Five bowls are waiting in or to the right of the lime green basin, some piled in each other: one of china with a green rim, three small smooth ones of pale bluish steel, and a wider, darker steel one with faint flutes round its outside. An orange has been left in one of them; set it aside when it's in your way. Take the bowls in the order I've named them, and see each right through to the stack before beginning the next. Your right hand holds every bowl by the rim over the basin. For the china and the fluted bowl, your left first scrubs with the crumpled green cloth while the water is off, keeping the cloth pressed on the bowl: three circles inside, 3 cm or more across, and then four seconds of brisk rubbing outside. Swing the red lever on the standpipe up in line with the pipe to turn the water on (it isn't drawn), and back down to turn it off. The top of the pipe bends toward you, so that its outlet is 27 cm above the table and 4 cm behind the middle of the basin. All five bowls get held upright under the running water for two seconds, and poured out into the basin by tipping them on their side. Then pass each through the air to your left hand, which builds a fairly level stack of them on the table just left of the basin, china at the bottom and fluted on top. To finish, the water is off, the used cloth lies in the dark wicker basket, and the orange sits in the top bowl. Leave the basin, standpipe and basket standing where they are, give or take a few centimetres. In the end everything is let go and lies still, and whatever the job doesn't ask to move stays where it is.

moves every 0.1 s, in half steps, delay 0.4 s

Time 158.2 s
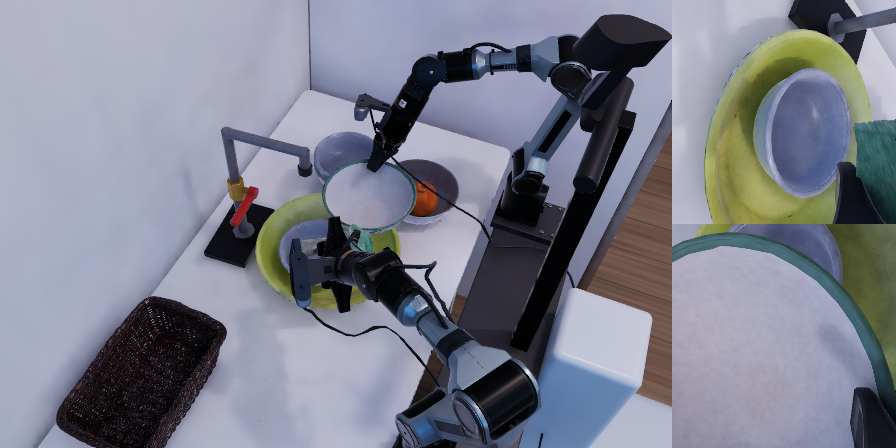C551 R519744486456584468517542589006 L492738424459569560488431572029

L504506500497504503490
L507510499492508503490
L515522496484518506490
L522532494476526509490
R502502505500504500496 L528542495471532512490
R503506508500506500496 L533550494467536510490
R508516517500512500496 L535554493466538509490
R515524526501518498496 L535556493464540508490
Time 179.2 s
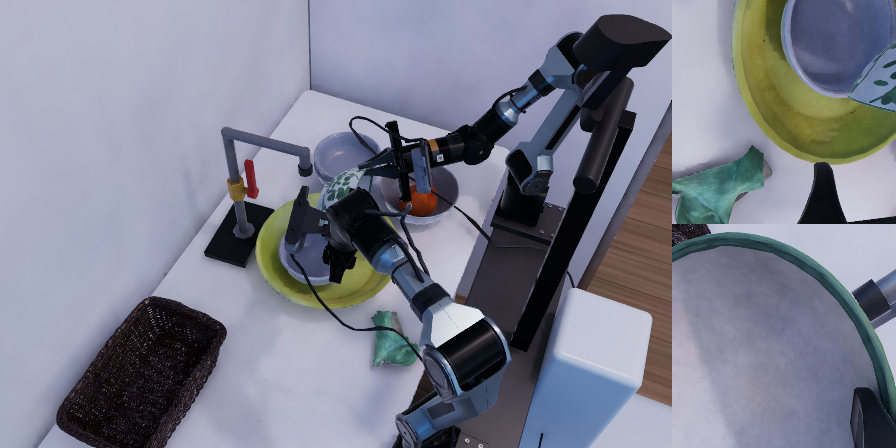C551 R512733474403509478480420556006 L502731427492590543522459589049

R505490493505496509496
R505490493503496508496
R504492495501496507496
R505492493501496507496
R504492495501498507496
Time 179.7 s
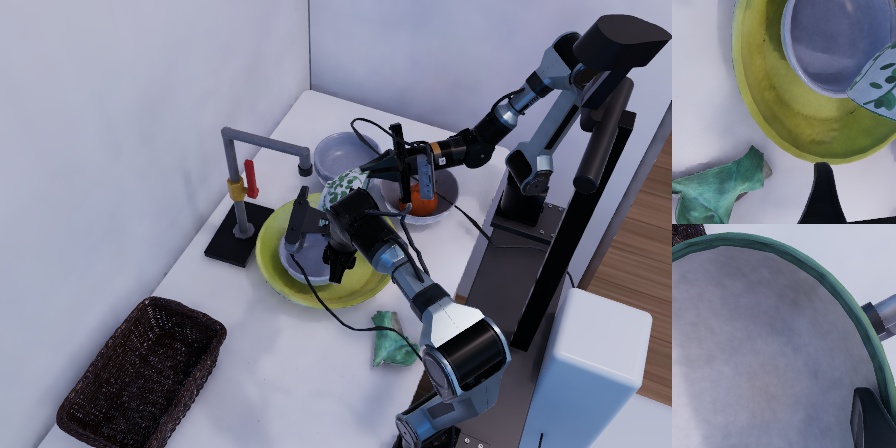C551 R512732472403505476484414548006 L502731427492590543522459589049

R501494498
hold
hold
hold
hold
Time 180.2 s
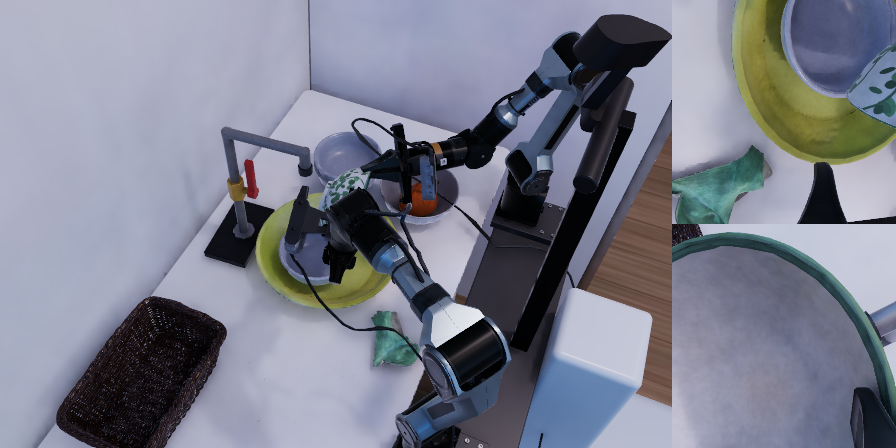C551 R513731471403502474485413547006 L502731427492590543522459589049

R499502502495500496496
R497504503492502492496
R489508504480502485496
R483508508472504479496
R479508508464506473496
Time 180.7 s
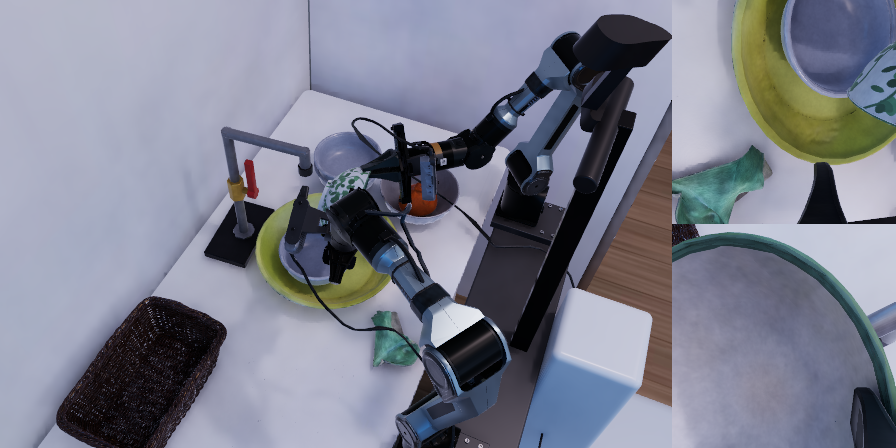C551 R513731471403502474486413547006 L502731427492590543522459589049

R476508511460508472496
R477510512459508469496
R478510515457510468496
R480514511457512468496
R481514509459512469496
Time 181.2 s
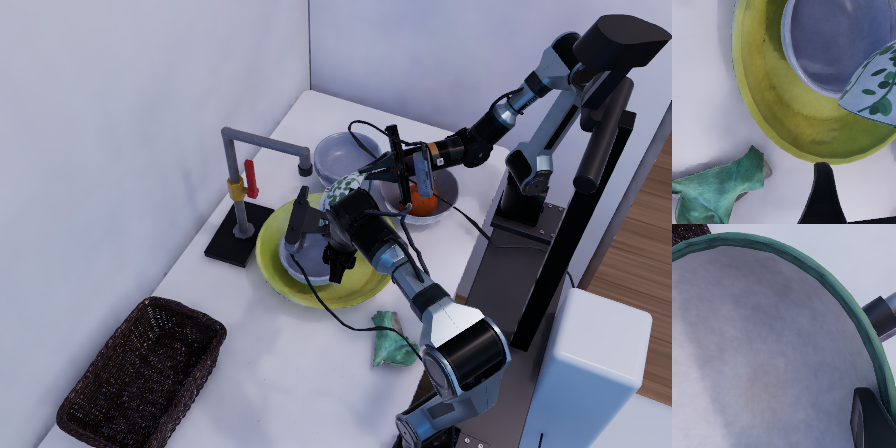C551 R511733471404509475477422558006 L502731427492590543522459589049

R483516508459514469496
R483518508458514467496
R485522509459516465496
R486524507459518465496
R489526506460518466496
